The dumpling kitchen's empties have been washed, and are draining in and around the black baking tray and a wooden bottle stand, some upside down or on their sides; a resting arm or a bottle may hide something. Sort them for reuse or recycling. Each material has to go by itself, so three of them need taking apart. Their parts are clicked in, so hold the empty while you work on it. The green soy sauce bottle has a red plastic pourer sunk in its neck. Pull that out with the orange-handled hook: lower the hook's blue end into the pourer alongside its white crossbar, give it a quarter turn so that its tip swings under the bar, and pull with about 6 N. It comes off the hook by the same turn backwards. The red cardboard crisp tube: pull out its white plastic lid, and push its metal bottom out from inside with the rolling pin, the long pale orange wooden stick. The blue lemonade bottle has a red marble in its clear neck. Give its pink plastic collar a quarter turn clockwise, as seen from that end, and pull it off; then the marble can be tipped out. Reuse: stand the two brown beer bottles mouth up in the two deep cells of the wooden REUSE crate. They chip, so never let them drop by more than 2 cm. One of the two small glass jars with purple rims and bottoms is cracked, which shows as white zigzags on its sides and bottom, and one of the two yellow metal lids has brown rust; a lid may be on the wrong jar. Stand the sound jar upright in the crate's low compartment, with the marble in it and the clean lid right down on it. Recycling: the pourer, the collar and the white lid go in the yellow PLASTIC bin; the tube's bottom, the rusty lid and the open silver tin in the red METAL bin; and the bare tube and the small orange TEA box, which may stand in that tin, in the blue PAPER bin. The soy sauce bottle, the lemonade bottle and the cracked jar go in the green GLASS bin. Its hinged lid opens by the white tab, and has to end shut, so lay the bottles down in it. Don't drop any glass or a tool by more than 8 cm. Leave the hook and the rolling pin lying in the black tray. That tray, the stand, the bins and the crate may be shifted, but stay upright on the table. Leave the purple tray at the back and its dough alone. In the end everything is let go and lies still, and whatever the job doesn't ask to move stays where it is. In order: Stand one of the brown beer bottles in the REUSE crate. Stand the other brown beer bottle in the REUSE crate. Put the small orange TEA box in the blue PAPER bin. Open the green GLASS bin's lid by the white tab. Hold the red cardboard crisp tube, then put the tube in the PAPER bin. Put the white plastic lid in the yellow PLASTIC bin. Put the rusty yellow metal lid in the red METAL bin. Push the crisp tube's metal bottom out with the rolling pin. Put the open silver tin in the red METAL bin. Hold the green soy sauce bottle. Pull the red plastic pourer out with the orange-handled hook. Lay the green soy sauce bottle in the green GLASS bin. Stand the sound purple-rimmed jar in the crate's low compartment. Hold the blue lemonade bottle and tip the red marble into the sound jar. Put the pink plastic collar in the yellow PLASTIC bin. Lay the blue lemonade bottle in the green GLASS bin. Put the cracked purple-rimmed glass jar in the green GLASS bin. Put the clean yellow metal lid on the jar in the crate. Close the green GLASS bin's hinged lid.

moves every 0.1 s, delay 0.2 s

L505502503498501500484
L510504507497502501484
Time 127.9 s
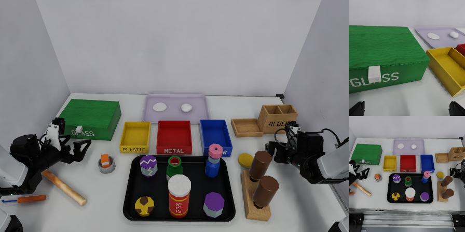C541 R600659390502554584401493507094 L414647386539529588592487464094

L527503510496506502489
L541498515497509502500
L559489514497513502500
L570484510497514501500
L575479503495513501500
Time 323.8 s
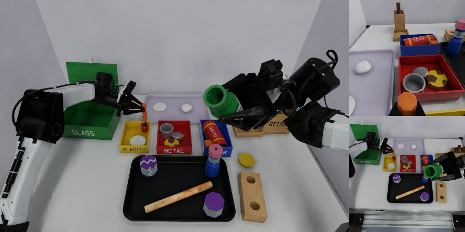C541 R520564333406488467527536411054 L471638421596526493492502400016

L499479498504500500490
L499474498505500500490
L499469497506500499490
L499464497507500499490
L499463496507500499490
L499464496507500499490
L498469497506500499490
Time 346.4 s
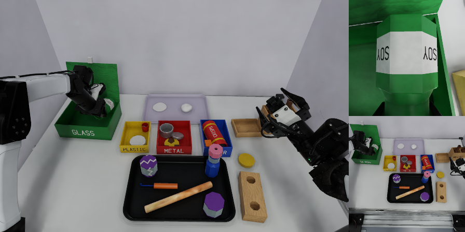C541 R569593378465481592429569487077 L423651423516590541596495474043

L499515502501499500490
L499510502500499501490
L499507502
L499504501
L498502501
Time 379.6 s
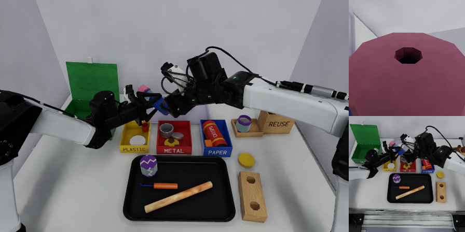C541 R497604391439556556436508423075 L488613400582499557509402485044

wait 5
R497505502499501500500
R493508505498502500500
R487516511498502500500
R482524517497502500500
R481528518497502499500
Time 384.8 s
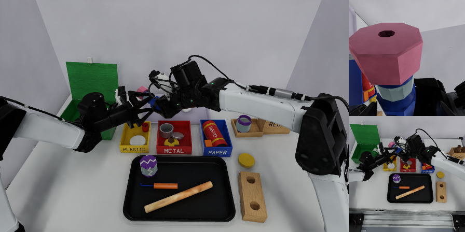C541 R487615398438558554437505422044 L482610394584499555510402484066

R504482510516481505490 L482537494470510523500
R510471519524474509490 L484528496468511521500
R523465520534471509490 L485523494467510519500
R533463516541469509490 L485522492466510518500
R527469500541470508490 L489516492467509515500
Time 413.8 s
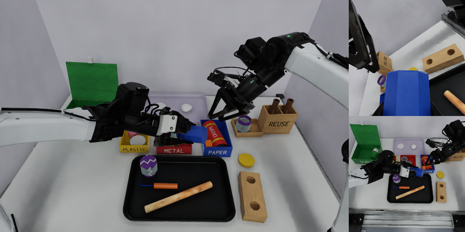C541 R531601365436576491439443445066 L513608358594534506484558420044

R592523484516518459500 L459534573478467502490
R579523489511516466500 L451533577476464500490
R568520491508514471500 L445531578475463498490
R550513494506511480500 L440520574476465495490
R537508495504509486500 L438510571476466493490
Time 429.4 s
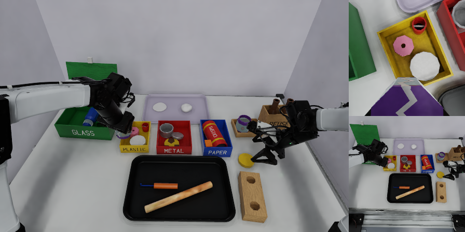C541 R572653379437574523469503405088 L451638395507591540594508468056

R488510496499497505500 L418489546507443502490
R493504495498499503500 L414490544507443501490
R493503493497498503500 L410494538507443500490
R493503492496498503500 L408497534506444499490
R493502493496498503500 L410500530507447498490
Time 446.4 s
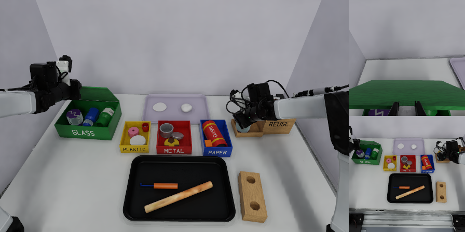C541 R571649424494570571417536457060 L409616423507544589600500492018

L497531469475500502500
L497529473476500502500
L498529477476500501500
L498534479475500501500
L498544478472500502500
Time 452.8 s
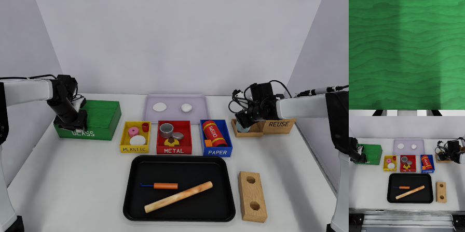C541 R573649424494570571416535458060 L407652404503596528600500492044

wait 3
R502501500500503500490
R502503500499504502490
R503504500499507504490
R504505500499509507490
R505505500499513510490
R506505500498515512490
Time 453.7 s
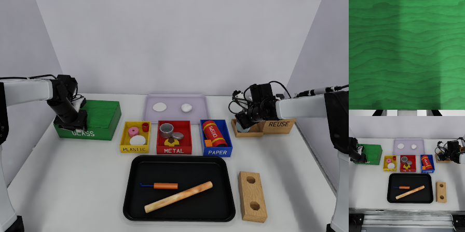C541 R574651424494571570415534459060 L407652404503596528600500492044

R507506500498516513490
R507506500498517514490
R508507500498517514490
R508507500498517514490
R508507500498517513490
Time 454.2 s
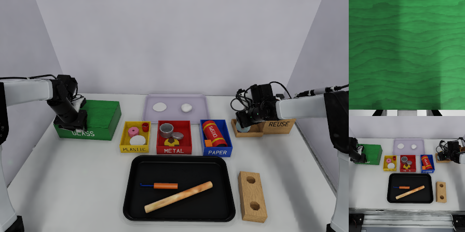C541 R574651424495571570407522471060 L407652404503596528600500492044

R507507500498516513490
R507507499498515512490
R507507499498514511490
R506505500499511508490
R505503499499509506490
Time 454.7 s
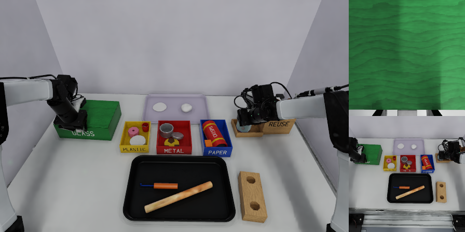C541 R576652425496572570401508486060 L407652404503596528600500492044

R504503499499506504490
R504503499499505502490
R504503499499504501490
R504503499499503501490
R504502499499503501490
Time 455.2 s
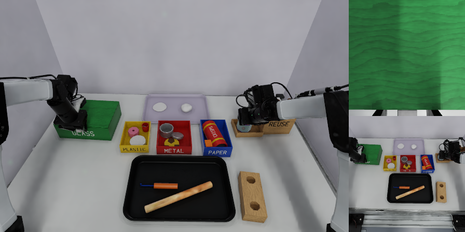C541 R576652425496572570400502492060 L407652404503596528600500492044

R504502499
R503502499
R503502499
R502502499
R502502499
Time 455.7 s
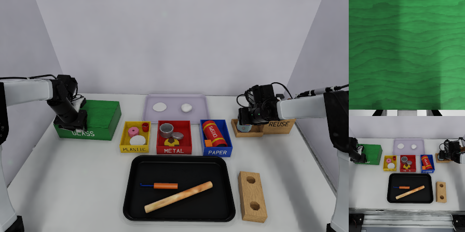C541 R576652425496572569400500494061 L407652404503596528600500492044

R502502499
R502502499
R502502499
R501502499
R501502499
R501502499
R501502499
R501502499
R501502499
R500502499
R500502499
hold
R501502499500500499514 L500494492498500500500
R500502499500500499514 L499487484495500500500
R501502499499500499513 L499474479495500500500
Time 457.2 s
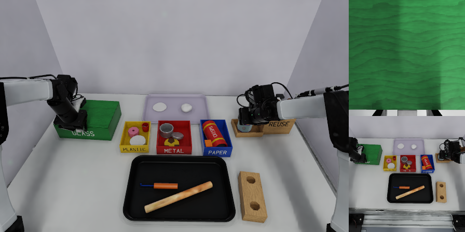C541 R577652425497572570400501495061 L407652404503596528600500492044

R497498500 L498466473494500500500
R494491494500498501500 L500471454491501501500
R493489486499498501500 L501482435487502501500
R495483470495499500500 L503497408485502502500
R496475456494500500500 L503510388483503502500
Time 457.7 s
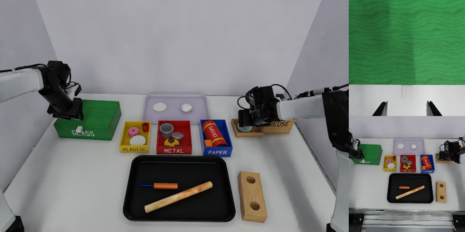C541 R579655424500574567400503497073 L407635403503593536600500492044

R497467434487501498500 L507513381481505502500
R496462419483501498500 L509505388480506502500
R493463405477494499500 L507505408481505502500
R494470393472489501500 L503512420480505502500
R506471392472487503500 L498523437479503503500
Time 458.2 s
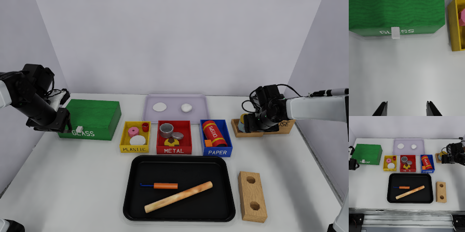C541 R580648406504583555400506497073 L411623373506592538599499486044

R514470394473486506500 L496529450480502503500
R520467403478488506500 L497529467483501503500
R525466412482492505500 L496528479485500503500
R518472427487494503500 L496526482486500503500
R510480438489496503500 L496527482486500503500
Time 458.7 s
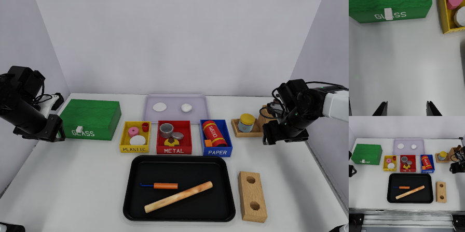C541 R587634373499594533401503487073 L412619362507593537599499483044

R503487460494497503500 L497527482486500503500
R500491477499499503500 L497527482486501503500
R497495488501499503500 L497527482486501503500
R495497493501498503500 L497527482486501503500
R494499494501498503500 L497526482486500503500
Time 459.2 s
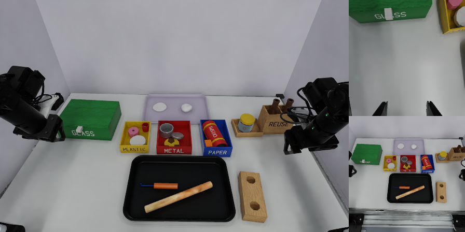C541 R593626357499597526401503487073 L412619362507593537599499483044

R494499494500498503500 L497521484488501502500
R493499495501498504500 L498511489493500501500
R493499495501498504500 L499503495
R494499496501498503500 L500500498
R495498498501498502500
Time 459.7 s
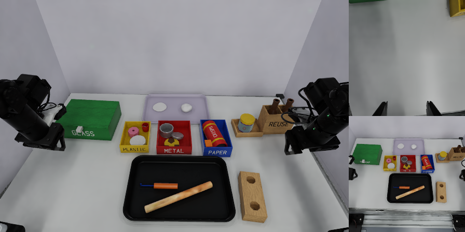C541 R593626357499597526401503487073 L412625357505597526599499483044

R496499500
R498500500
hold
hold
hold
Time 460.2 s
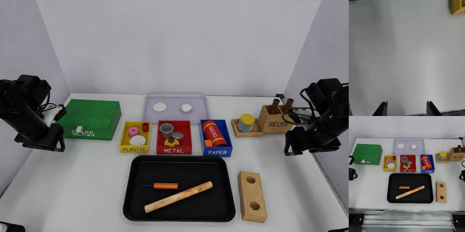C541 R592625356497596527401500486073 L411626357505597525599499483044

hold
L500498501
L500498501
hold
hold
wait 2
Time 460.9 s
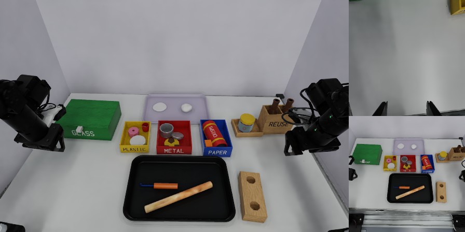C541 R592625356497596527401500486073 L411625357505597525599499483044

hold
hold
hold
hold
hold
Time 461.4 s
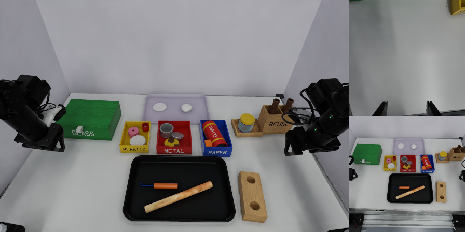C541 R592625356497596527401500486073 L411625357505597525599499483044

hold
hold
hold
hold
hold
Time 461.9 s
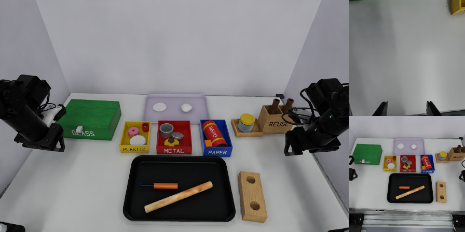C541 R592625356497596527401500486073 L411625357505597525599499483044

done
